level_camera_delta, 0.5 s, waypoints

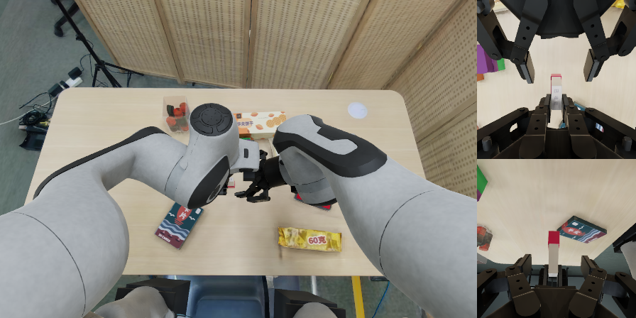R 8 697 211, -76 65 -2, 2 0 -100, 65. L -35 688 215, 2 100 0, -2 0 -100, 13. Camera 872, 1 93 37, 100 -1 0

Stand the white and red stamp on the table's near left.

R479520503500499501499 L496495500499495503487
